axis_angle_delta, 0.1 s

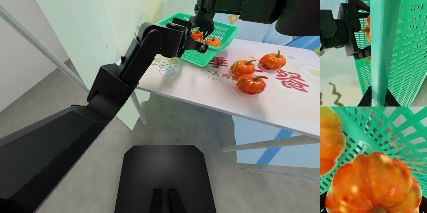R 802 -175 37, 25 -4 -97, 8 -100 6, 83. L 653 -70 104, 86 -40 -32, -25 21 -95, 12. Base. Camera 218 28 288, 50 0 -87, -1 -100 0

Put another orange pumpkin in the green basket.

right position: -0.1 0.0 -0.4; rotation: 0.07 1.00 0.04 0.3; gripper: 7.8
left rotation: 0.84 0.34 0.43 0.1; gripper: 0.9
base: 0.0 0.0 0.0
